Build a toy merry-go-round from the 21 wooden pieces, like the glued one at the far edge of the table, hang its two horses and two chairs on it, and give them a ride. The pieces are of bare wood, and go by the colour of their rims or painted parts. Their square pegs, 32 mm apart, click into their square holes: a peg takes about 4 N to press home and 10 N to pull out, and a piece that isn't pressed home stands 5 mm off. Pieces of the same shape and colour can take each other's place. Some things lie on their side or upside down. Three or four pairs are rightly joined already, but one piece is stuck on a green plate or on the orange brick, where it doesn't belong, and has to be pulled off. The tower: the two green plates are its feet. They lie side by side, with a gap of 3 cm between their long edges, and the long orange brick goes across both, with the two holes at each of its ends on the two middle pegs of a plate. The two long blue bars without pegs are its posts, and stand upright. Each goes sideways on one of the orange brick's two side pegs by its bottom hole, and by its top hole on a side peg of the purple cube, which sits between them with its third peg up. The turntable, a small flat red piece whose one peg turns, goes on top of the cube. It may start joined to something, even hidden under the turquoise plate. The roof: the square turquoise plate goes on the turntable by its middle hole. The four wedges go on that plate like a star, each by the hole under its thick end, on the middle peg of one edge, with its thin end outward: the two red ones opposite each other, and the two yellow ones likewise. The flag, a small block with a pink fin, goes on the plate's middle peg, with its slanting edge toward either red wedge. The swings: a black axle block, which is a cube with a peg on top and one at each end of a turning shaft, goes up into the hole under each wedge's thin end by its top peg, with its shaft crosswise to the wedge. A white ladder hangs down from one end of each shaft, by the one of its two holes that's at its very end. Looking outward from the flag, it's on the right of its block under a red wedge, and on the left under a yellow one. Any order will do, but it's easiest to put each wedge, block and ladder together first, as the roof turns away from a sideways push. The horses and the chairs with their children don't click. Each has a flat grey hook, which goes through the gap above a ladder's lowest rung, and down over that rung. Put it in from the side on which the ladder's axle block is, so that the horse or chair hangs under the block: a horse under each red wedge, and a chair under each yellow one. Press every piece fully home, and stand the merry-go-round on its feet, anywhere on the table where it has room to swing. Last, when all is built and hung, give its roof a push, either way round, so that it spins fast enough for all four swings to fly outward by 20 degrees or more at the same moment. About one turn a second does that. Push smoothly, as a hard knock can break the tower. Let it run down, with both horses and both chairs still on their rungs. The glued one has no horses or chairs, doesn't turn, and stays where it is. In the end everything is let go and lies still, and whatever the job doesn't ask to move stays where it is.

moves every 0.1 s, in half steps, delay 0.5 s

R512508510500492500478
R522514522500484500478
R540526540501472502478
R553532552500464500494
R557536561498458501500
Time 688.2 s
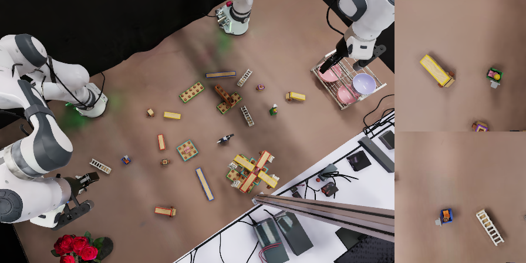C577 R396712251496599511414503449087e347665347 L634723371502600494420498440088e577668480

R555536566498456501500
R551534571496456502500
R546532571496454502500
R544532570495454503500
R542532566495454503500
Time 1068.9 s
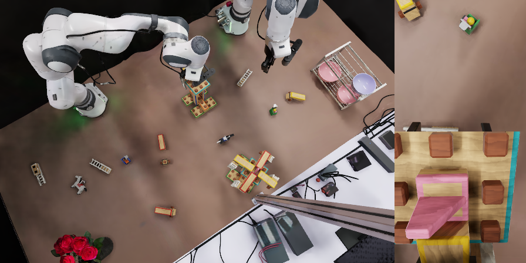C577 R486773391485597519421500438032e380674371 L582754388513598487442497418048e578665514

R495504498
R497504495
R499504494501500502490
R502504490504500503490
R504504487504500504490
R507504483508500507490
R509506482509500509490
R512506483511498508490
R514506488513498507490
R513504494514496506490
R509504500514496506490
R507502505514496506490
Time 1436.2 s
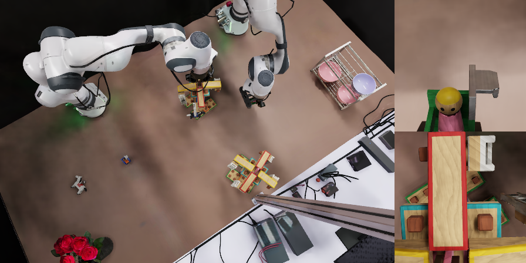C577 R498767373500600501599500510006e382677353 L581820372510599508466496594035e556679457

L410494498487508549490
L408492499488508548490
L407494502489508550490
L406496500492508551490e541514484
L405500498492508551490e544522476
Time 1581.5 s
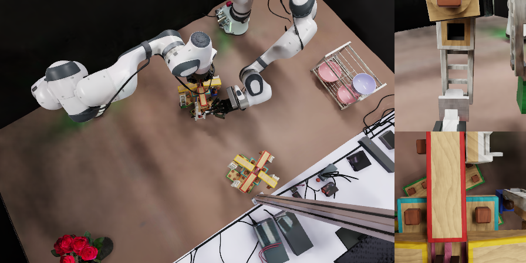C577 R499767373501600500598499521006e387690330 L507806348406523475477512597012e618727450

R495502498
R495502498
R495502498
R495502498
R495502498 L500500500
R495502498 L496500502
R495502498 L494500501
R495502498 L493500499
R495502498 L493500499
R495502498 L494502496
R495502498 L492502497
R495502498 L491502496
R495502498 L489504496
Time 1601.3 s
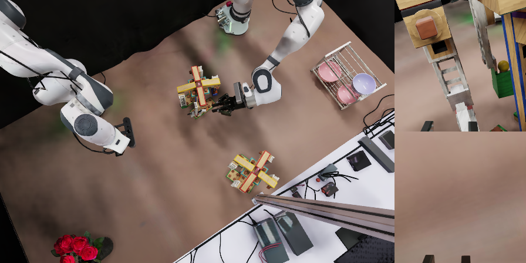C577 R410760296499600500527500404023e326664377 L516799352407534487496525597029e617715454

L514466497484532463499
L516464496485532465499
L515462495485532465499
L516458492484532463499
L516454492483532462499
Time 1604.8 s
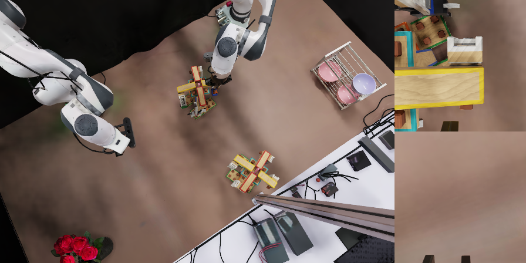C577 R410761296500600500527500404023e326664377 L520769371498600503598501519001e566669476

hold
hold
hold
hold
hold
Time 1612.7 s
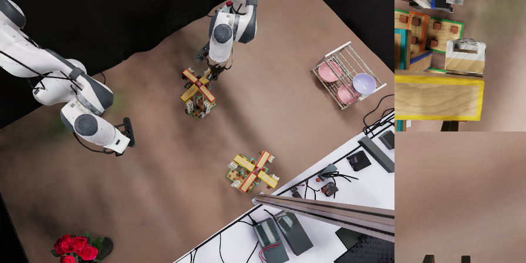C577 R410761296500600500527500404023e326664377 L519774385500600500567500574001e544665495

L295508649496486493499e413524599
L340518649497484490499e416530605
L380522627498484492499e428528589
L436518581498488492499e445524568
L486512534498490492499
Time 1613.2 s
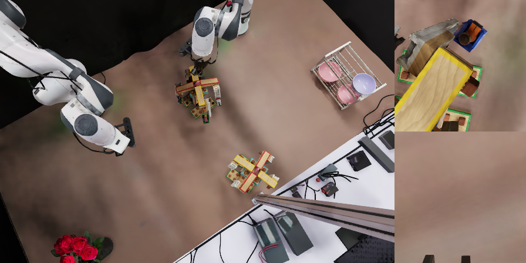C577 R410761296500600500527500404023e326664377 L499773392497600500566502575001e542665497

L513508504499490494499
L520508495500492496499
L518508496501492497499
L516508496501492497499
L514508497500494496499
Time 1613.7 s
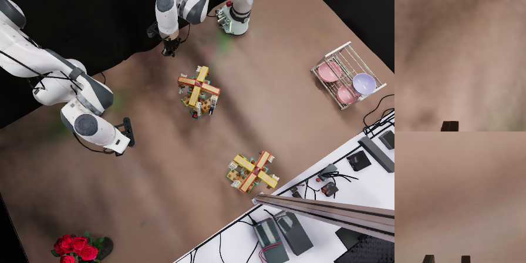C577 R410761296500600500527500404023e326664377 L462775419498600500563502578001e532668510

L511506499
L506506499
L503504501
L500504500
hold
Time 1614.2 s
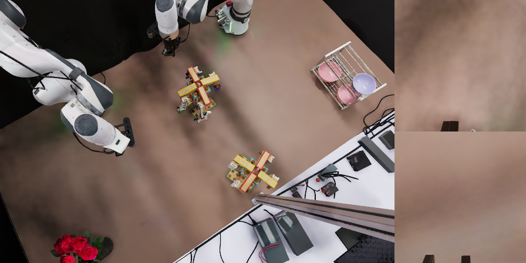C577 R410761296500600500527500404023e326664377 L463775419498600500560501580001e531669512

hold
hold
hold
hold
L495498503
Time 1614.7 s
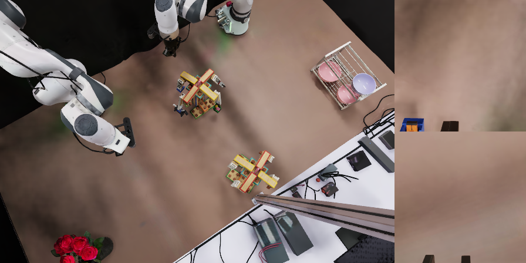C577 R410761296500600500527500404023e326664377 L464776419501600499559500581001e529670514

L495498503
L495498503
L495498503
L495498503
L496498504
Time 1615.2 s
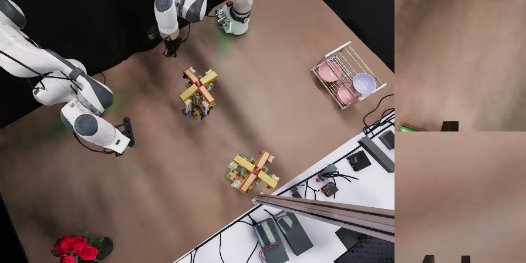C577 R410761296500600500527500404023e326664377 L465776419501600498559500581001e528670515

L495498503
L495498503
L496498502
hold
hold
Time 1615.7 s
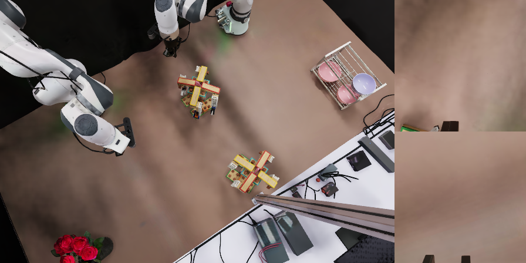C577 R410761296500600500527500404023e326664377 L465776419501600499559500581001e528670515

hold
hold
hold
hold
hold
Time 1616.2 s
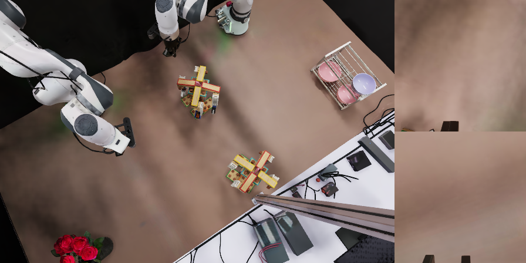C577 R410761296500600500527500404023e326664377 L464776419500600500559500580001e529670514

R500500500500500500540 L509484513500500500540
R500500500500500500540 L514468529500500500540
R500500500500500500540 L520454544499500498540
R500500500500500500540 L523450551499500498540
R500500500500500500538 L524454548496498497540
R500500500500500500525 L525466537494498496540
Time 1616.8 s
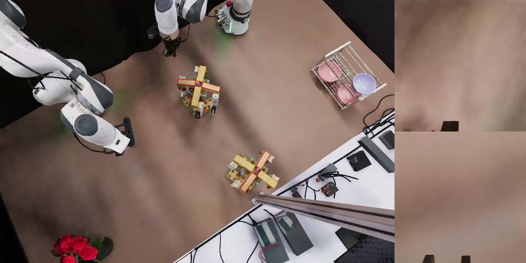C577 R410761296500600500527500404023e326664377 L464776420500600500560500580002e529670514

R500500500500500500512 L528472529493498495533
L528478524493498495520
L528480520495498494506
L525482519496498496500
L523486515
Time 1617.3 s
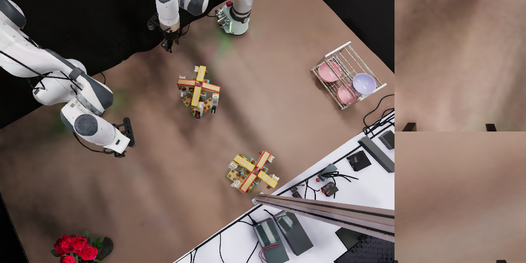C577 R410761296500600500527500404081e326664377 L465768427498600503560499580062e534669520

L521488516
L521488516
L521488516
L521488514
L519492511
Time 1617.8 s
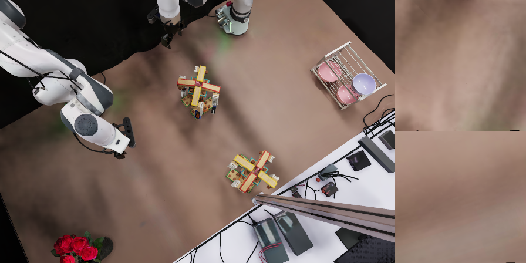C577 R410761296500600500527500404087e326664377 L466764431499600501560500580088e534670526

L517496507
L518500504
L518500504
L517500503
L513500503
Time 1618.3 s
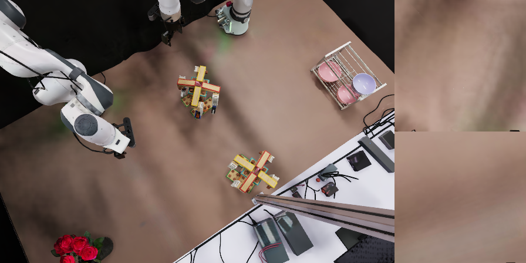C577 R410761296500600500527500404087e326664377 L467761433499600502560499580088e535671529

L507498501
hold
hold
hold
L497502499
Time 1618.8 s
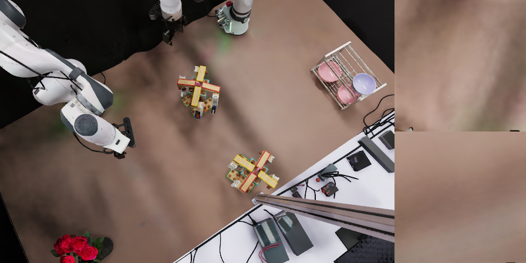C577 R410761296500600500527500404087e326664377 L468761433499600501560500580088e534672532

L496502500
L496502500
L496502500
L496502500
L496502500
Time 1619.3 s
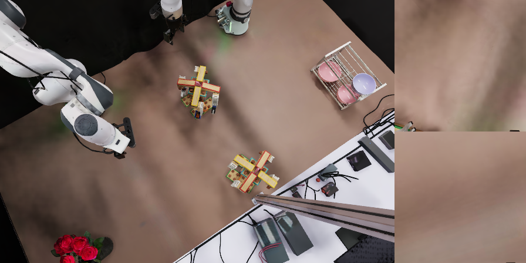C577 R410761296500600500527500404087e326664377 L470761434501600499560501580088e533673535

L496502500
L496502500
L496502500
L496500500
L496500497
L496498497
L496496497
L496496497
L498498496
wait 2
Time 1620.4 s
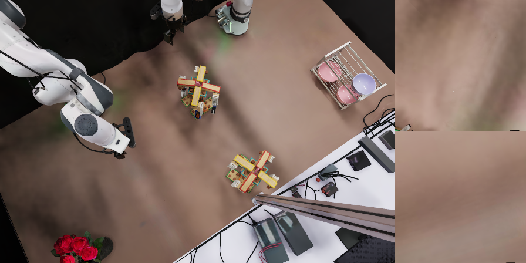C577 R410761296500600500527500404087e326664377 L470762434500600501560500580088e534673534

hold
hold
hold
hold
hold
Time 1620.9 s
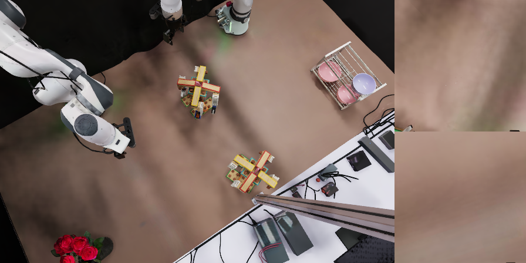C577 R410761296500600500527500404087e326664377 L469761434500600500560500580088e534672533

hold
hold
hold
hold
hold
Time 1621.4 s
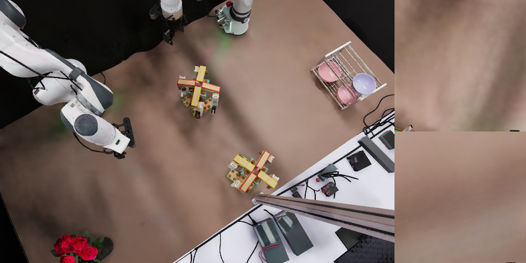C577 R410761296500600500527500404087e326664377 L469761434500600500560500580088e534672533

hold
hold
hold
hold
hold
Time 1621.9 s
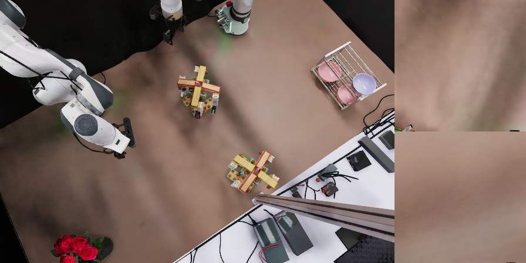C577 R410761296500600500527500404087e326664377 L469761434500600500560500580088e534672533

done
